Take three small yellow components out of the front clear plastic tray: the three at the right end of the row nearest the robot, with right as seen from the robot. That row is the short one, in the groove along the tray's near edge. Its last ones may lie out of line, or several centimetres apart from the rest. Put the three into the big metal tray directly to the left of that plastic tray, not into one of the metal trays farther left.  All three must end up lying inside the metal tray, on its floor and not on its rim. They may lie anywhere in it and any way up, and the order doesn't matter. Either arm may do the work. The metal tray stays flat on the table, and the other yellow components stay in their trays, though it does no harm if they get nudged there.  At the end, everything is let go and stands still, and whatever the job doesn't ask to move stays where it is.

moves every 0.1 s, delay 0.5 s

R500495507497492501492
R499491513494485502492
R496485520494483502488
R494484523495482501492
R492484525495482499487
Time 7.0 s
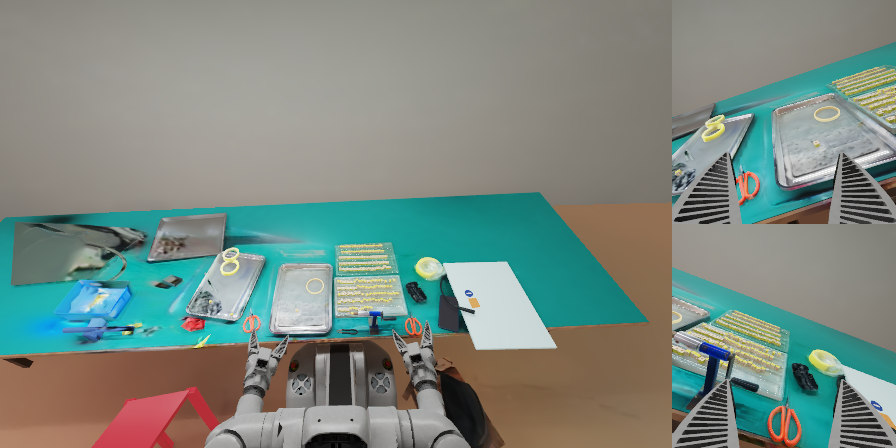C545 R563764374501536593593466512119e543734215 L430766370498538592595529490119e381702229

R491486526495482498491
R490488526495481497486
R490491526495482496490
R489494526494483494486
R487496526494482493490e563474558
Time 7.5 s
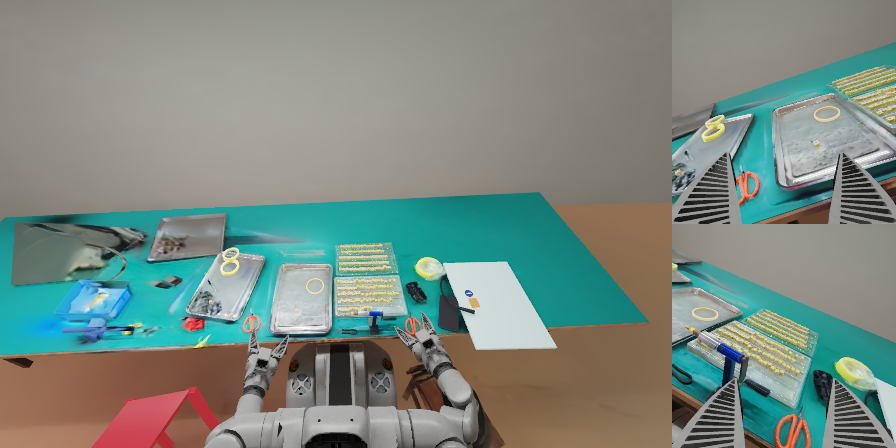C545 R562761381473548584585472543097e563753236 L430766370498538592595529490119e381702229

R487498526494483492485e558464554
R488502526494484489490
R487503527494485488485
R486502527494486488489
R487502527495487487484e528445557
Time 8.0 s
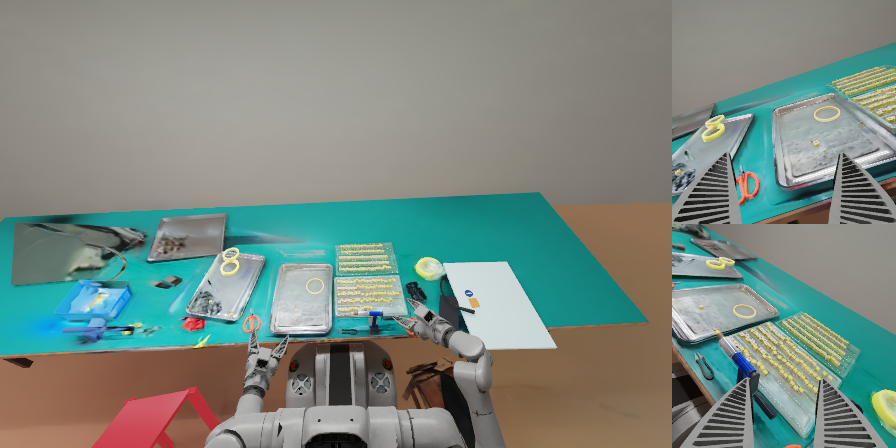C545 R553759392451559564564474572072e593754270 L430766370498538592595529490119e381702229

R489501528495488486489e520444559
R496502530496491484488
R491499531495491484493
R490500531494492484500e479474569
R485501530494492484500e472474569
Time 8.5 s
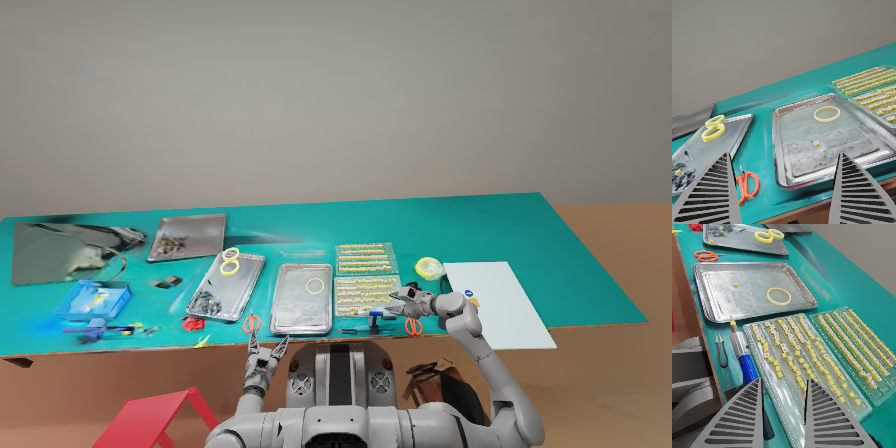C545 R542767401448576539536479591043e610737298 L430766370498538592595529490119e381702229

R486504527493494483500e469468564
R486504524493495484500e467461559
R490503522494497486500
R491503517494499489500
R492504511495499491500
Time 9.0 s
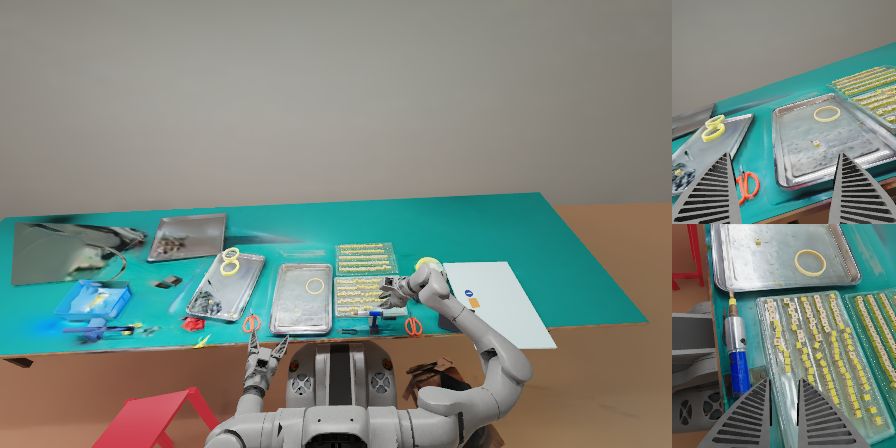C545 R537780408467593518516487598031e607721325 L430766370498538592595529490119e381702229

R494504507496499494500
R496505504497500496500
R497507502498500496500
R497507500498500497500e489488509
R498505500498500498500e492486508
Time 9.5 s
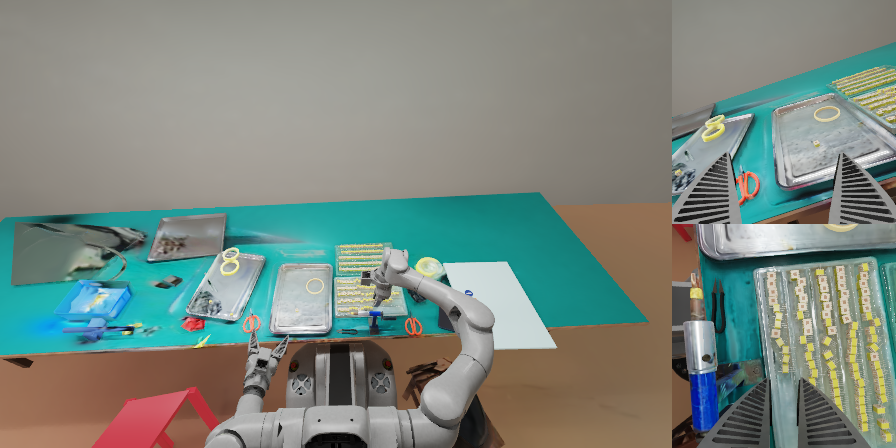C545 R534789413491600501509499600031e592709346 L430766370498538592595529490119e381702229

R499499507500500498500
R498501504499499498500
R499505500498499498500
R499505500498500498500e492489506
R500503501e495485505
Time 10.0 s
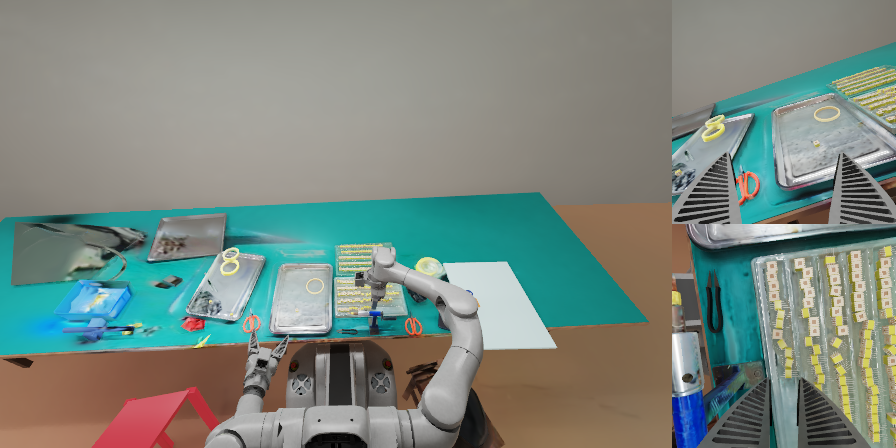C545 R533793412497600496510504599031e585704352 L430766370498538592595529490119e381702229

R499495507
R499496504
hold
hold
hold
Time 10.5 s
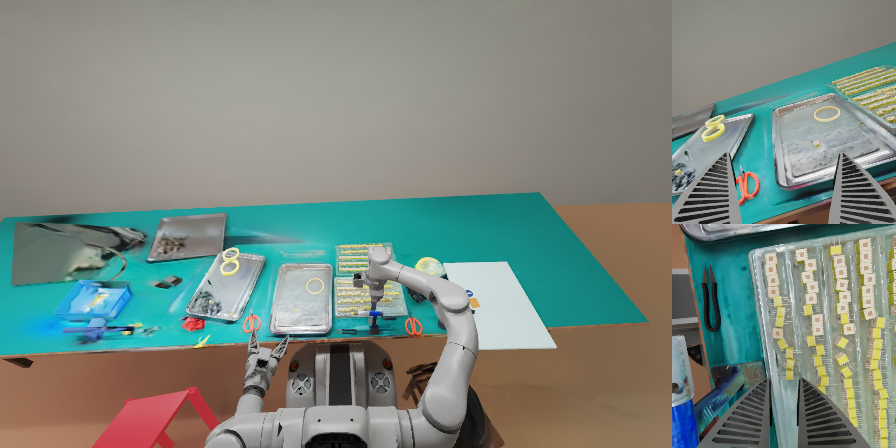C545 R533796412500600493510507599031e581701354 L430766370498538592595529490119e381702229

R499507500
R499515499
R500517497
R500515497e499497501
R499510498500499500495e499493502
R499501504501499500495
R499501502500500500493
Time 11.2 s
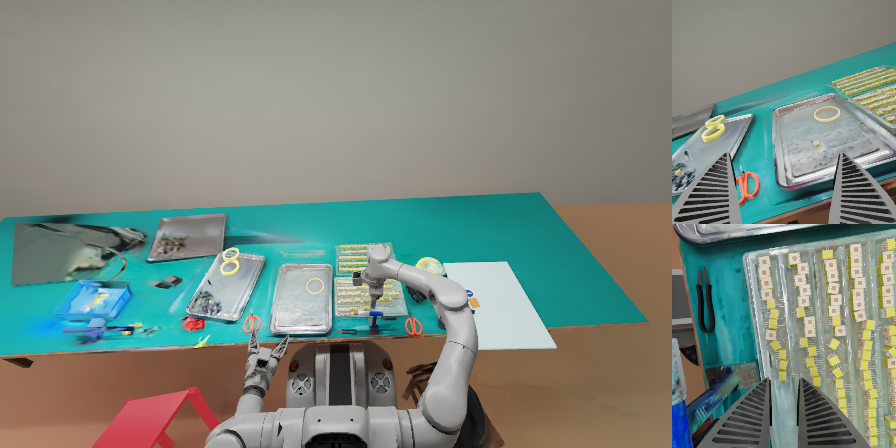C545 R533797414500600494510505599031e581700355 L430766370498538592595529490119e381702229

R501501500500500500493
R501501499500500500493
R501501499500500500493
R500501499500500500493
R500501499500500500494
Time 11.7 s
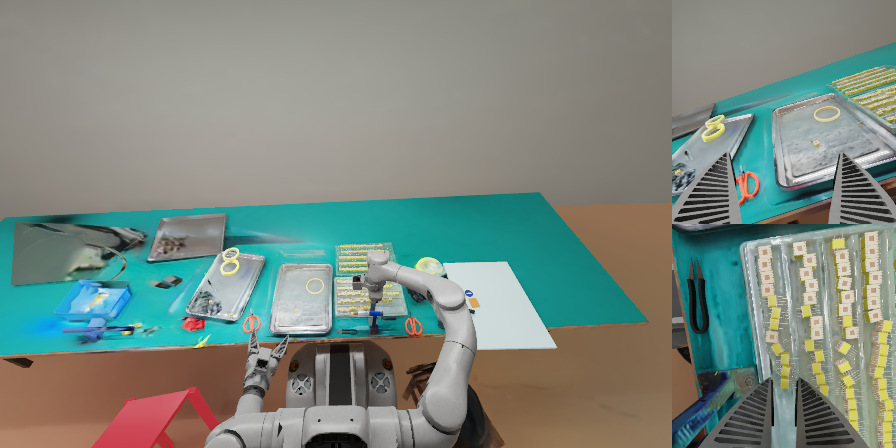C545 R532801413500600494509506599024e580700355 L430766370498538592595529490119e381702229

R501501499500500500495
R501501499500500500495
R500495500500500500495
R501489500500500500495
R501479500500501500495
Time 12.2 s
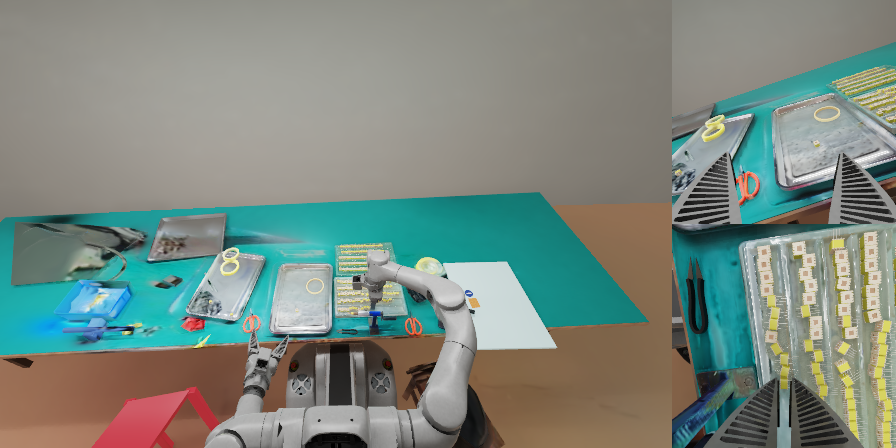C545 R532801413500600494509506599010e580700355 L430766370498538592595529490119e381702229

R500473501500501500507e501474503
R500481501e500479502
R499487508
R499496503
R499498502
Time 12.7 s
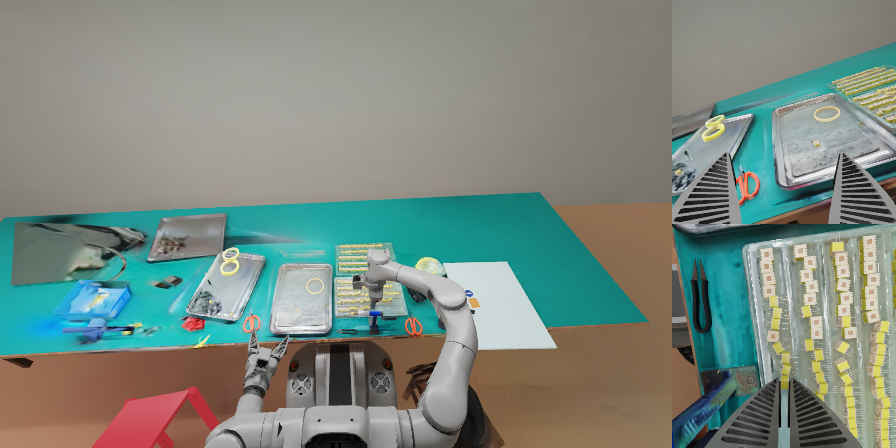C545 R532798412500600494509506599009e581698355 L430766370498538592595529490119e381702229

R499498502
R499498502
R499498502
hold
hold
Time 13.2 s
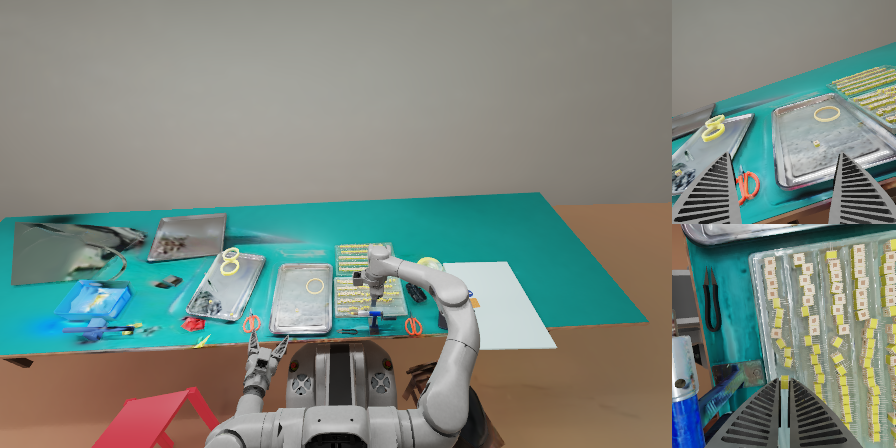C545 R532793413500600494509506599009e580693356 L430766370498538592595529490119e381702229

hold
R485497501
R470495501500501502500
R470497498500501503500
R472501497500502503500
R468501497500503503500
R465500497500503504500e482500505
R476501496499502503500e487497504
R477500500500501502500
R469500501501502503500
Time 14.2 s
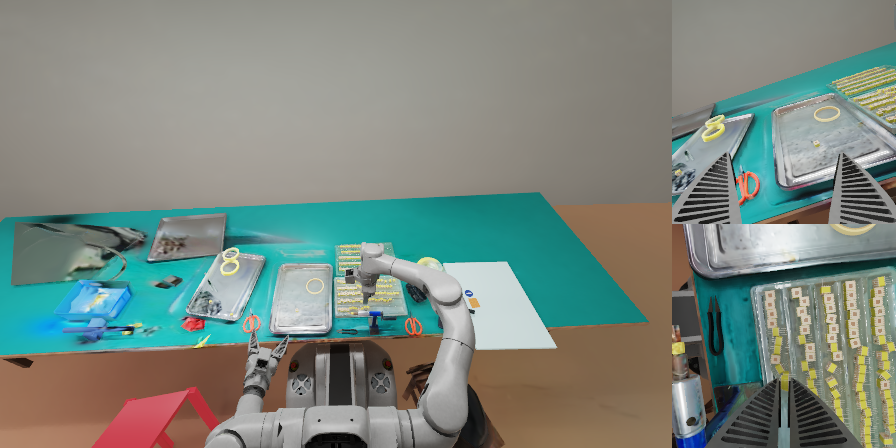C545 R520791414496600496510505599009e575693357 L430766370498538592595529490119e381702229

R464502498500502504500
R477504496499502502500
R476505496499502503500
R469506497500503504500
R465508496500503504500
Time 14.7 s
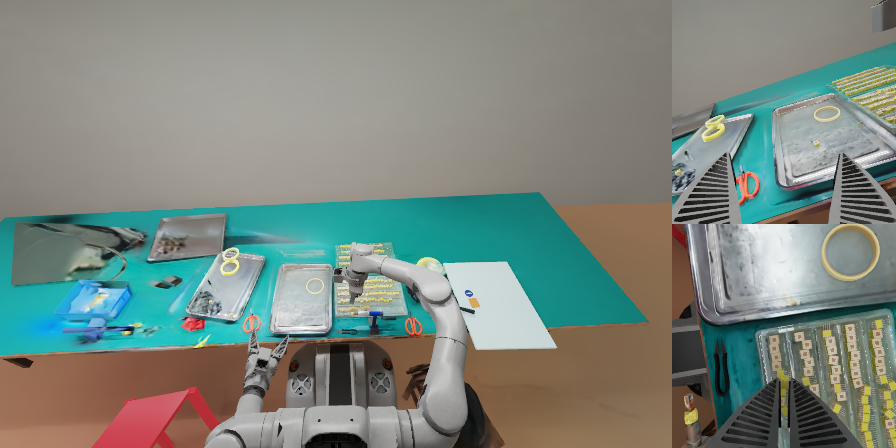C545 R504789414489599497513504599009e568694359 L430766370498538592595529490119e381702229

R476508495499502503500
R477511495499502503500
R474514497500502504500
R474515495499502504500
R479514495499502504500
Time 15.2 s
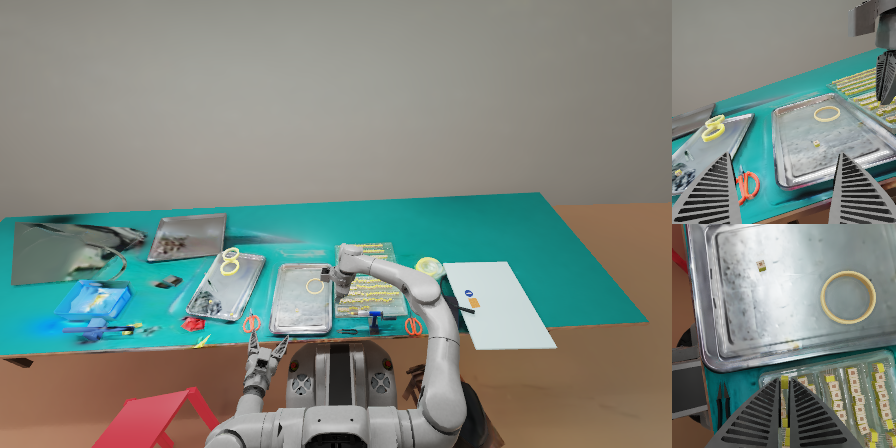C545 R488790414482598499516504599009e560698360 L430766370498538592595529490119e381702229

R486510496499501503500
R492512495e495502499
R493512497e493501500
R494509501
R495508500
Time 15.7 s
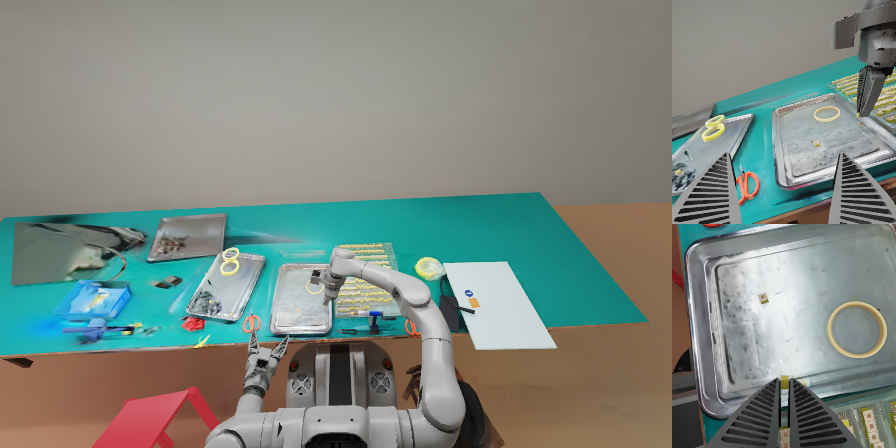C545 R476794414475597500519504598009e553703359 L430766370498538592595529490119e381702229

R497509498
R498509498
R498509498
R498509498
R499507498
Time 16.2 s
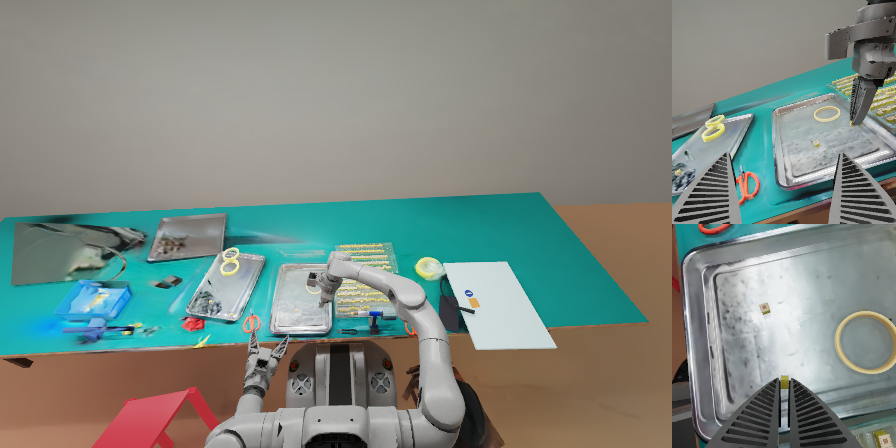C545 R472798413474597500519506598009e551705359 L430766370498538592595529490119e381702229

R501506498
R502505499
R502505499500501499523
R502505499500501499523
R501504497499500500513e501496501
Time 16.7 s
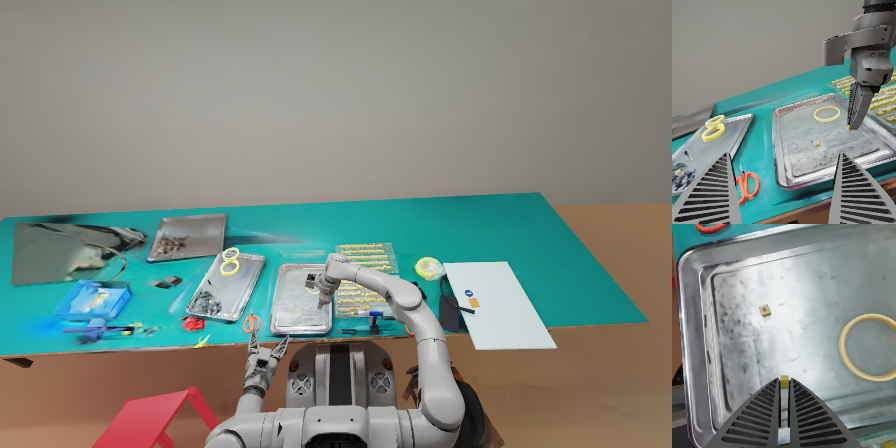C545 R470800413474597499519506598009e549707358 L430766370498538592595529490119e381702229

R501503497e501495501
R501499502
hold
hold
hold
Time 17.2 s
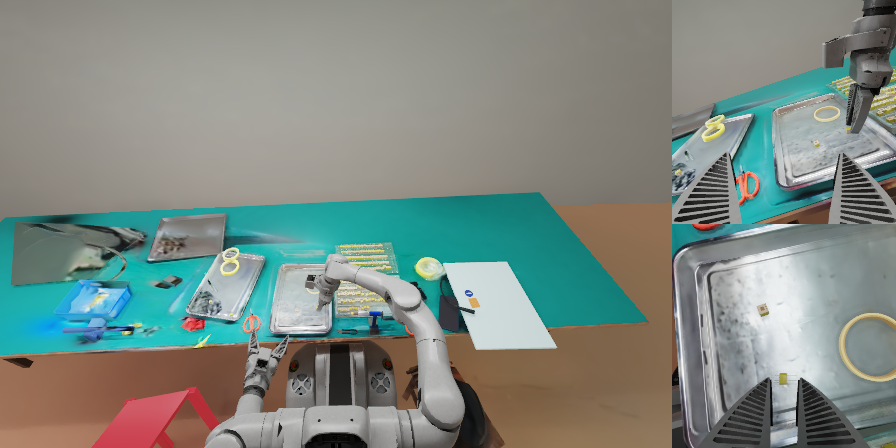C545 R471802412474597499519506598030e549707358 L430766370498538592595529490119e381702229

hold
hold
hold
hold
R508487500
R517475500500501499500
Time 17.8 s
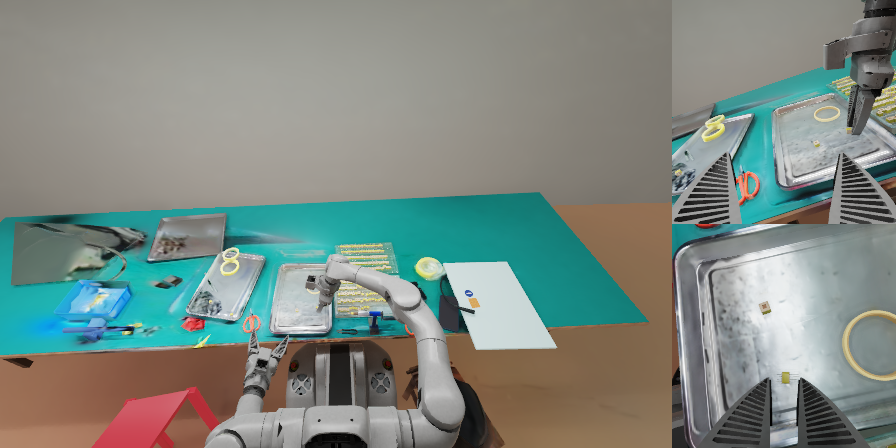C545 R471802413474597499519506598030e549706359 L430766370498538592595529490119e381702229

R529477501499502496500
R534484501498502495500
R536488501499502494500
R537491502499503494500
R538495501499503495500
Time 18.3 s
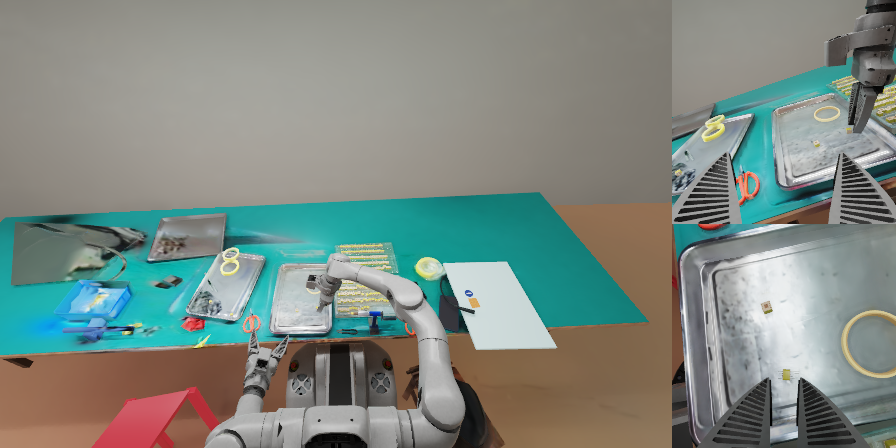C545 R474798413475597499519506598030e552703359 L430766370498538592595529490119e381702229

R538497501499502495500
R538499500499502495500
R537500501499502496500
R538501500499502496500
R537502500499502495500
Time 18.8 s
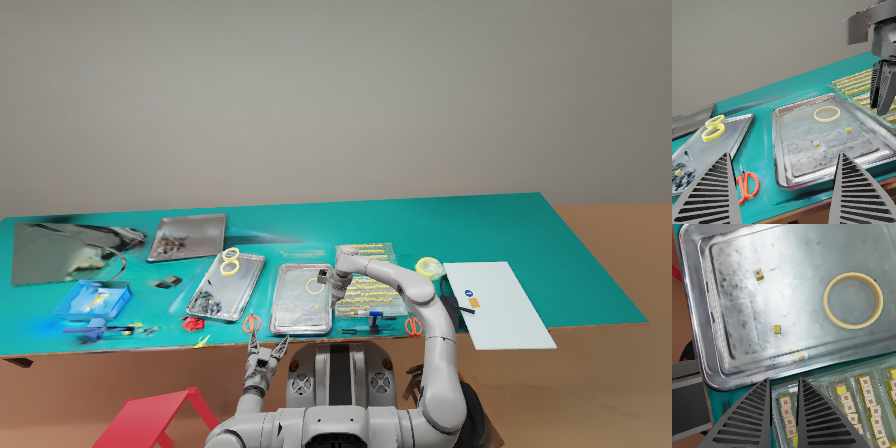C545 R491792413483599498523506597030e560697360 L430766370498538592595529490119e381702229

R535502500499502495500e513489498
R532502501499502496500e512490498
R520498504
R516500501500500498500
R516502500499500497500
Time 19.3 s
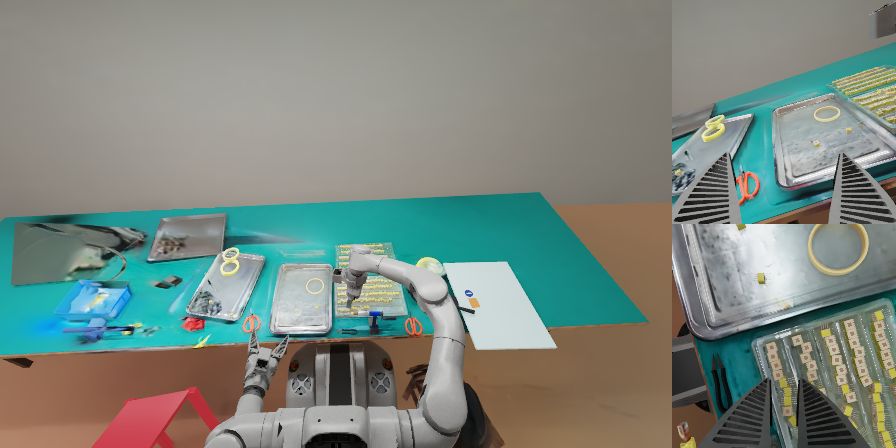C545 R510793413491600496527506596030e568693359 L430766370498538592595529490119e381702229

R514502500
R511501501500501498500
R510501500
R510501500
R509501501500501498500e500493500
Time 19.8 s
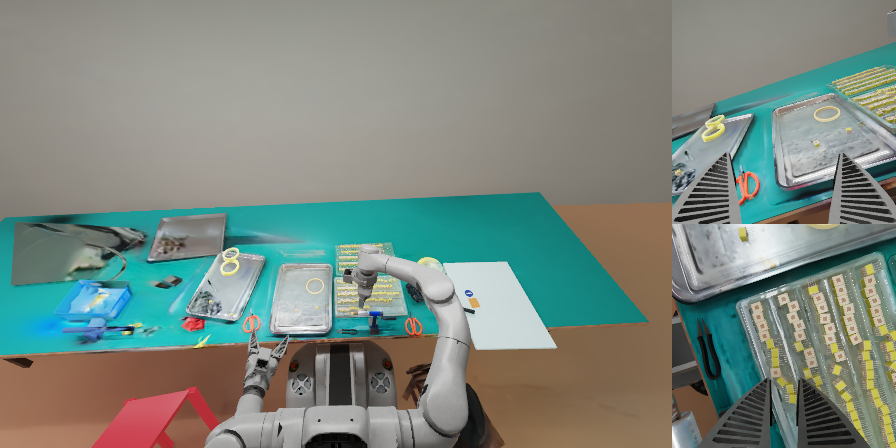C545 R522795413497600495529506596030e573691358 L430766370498538592595529490119e381702229

R507501501e498492501
R504498504
R505499502500500499500
R504500500
hold
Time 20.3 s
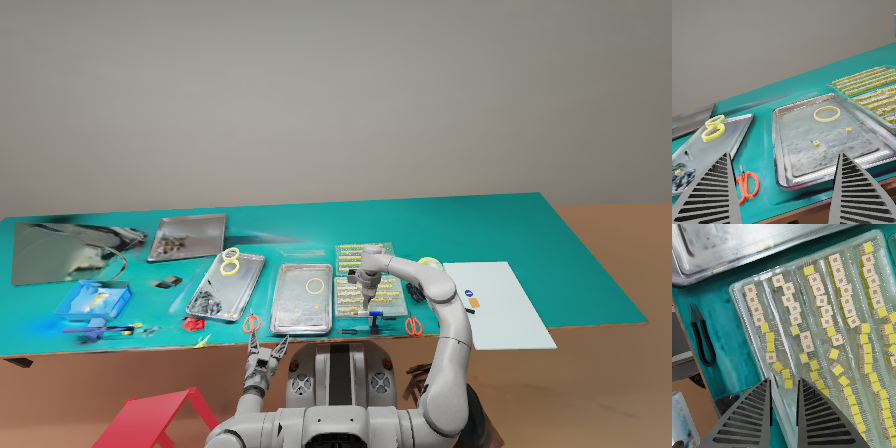C545 R527796412499600494531506595030e574690358 L430766370498538592595529490119e381702229

hold
hold
hold
R501506500500502500500
R501512500
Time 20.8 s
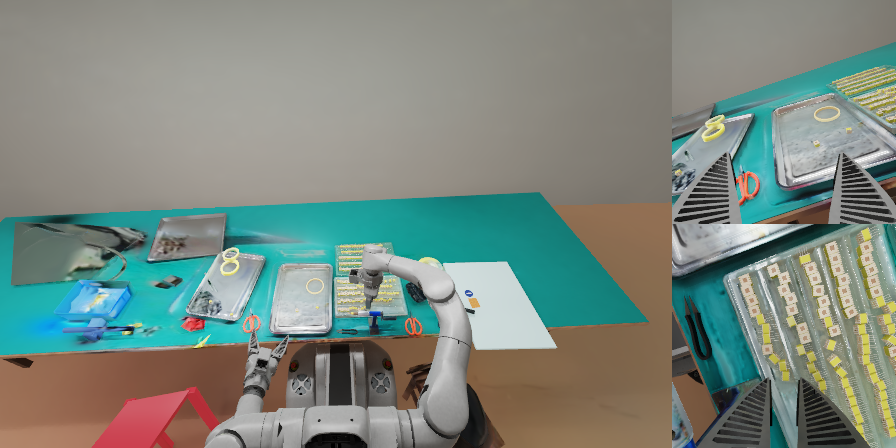C545 R529796413500600494531506595030e574689358 L430766370498538592595529490119e381702229

R500514497
R499513497
R498510498499501500495
R497508498499501500495
R497505498500500501493
R498503498500500501493
R498501498499500500493e499497500
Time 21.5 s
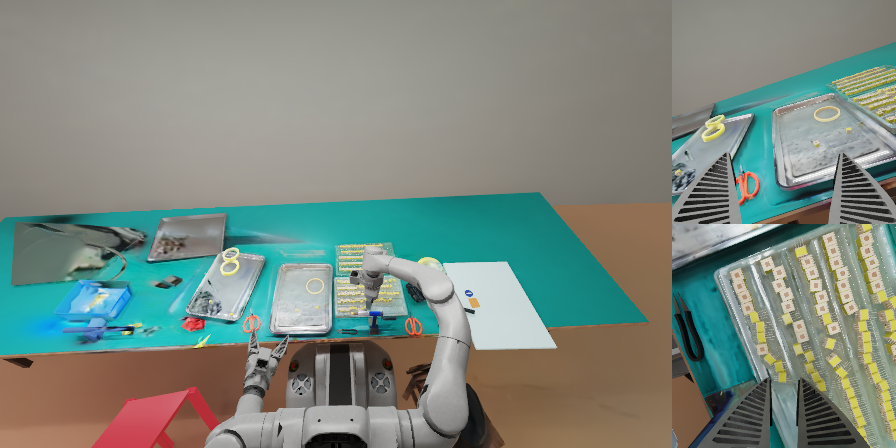C545 R530800414501600494532505595030e574691358 L430766370498538592595529490119e381702229

R498501498499500500493e498497501
R498499500500500501493
R498500500500500501494
R498500500500500500495
R499501499500500500495
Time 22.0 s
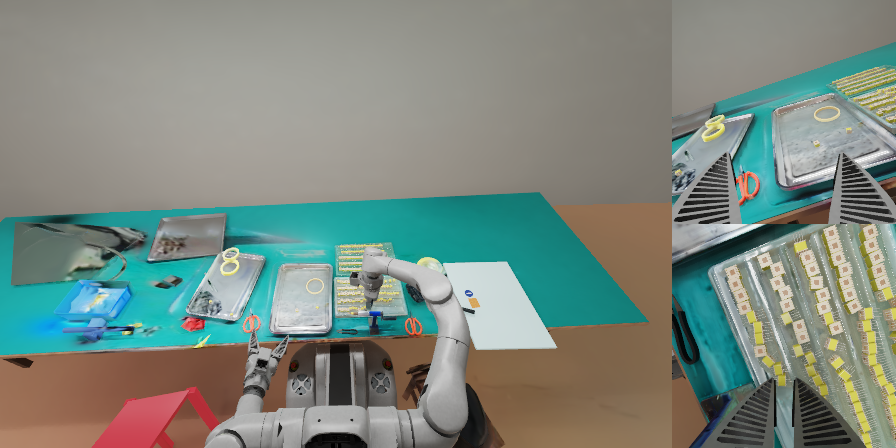C545 R530802413501600494533506594018e573692358 L430766370498538592595529490119e381702229

R501495499500500500495
R502489499500500500495
R501480500500501500507
R501474500
R501482500
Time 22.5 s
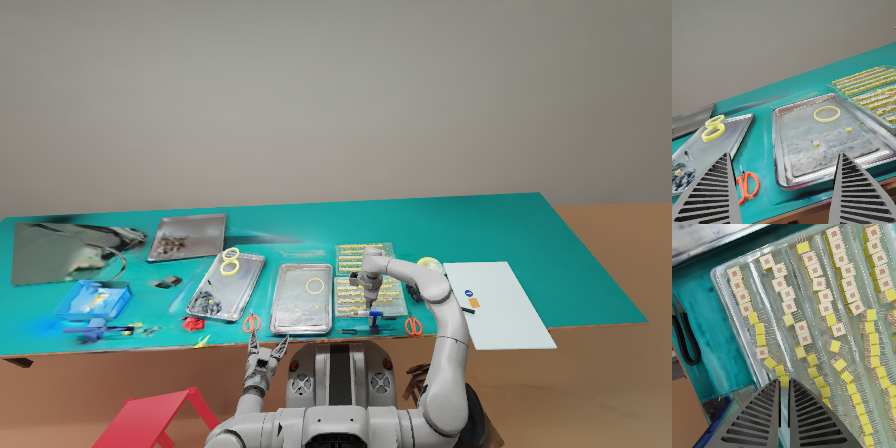C545 R529802413500600494533506594009e573691358 L430766370498538592595529490119e381702229

R501493500
R502499499
R501499499
R501499499
R502499499
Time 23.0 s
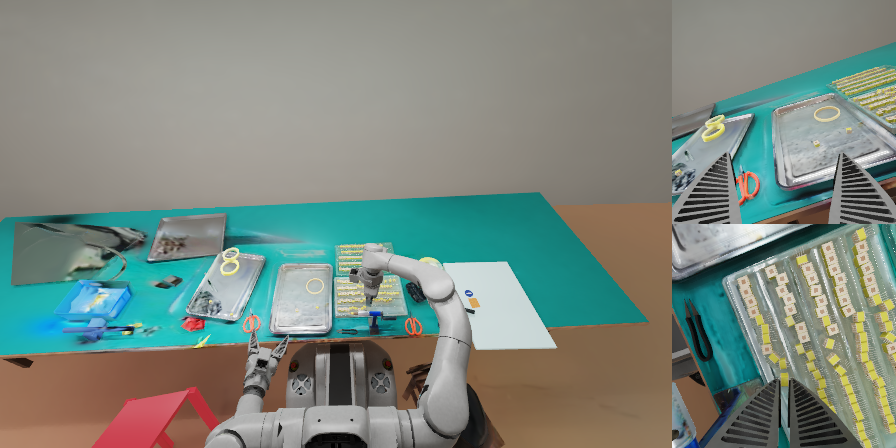C545 R529793413500600494533505594009e574687358 L430766370498538592595529490119e381702229

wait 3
R485498499500499501500
R470496499501499503500
R471496500501499503500
R473499498501498502500
R466498498501498504500
R463499497501498505500
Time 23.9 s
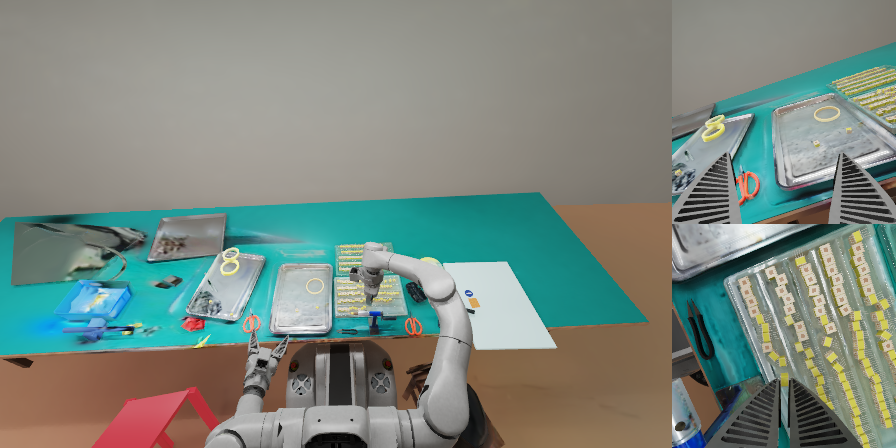C545 R527793413500600494533506594009e573686358 L430766370498538592595529490119e381702229

R477501498501499503500
R477501496500499503500
R468501495501498504500e488500502
R463501495501498504500e486500502
R476499500502498503500
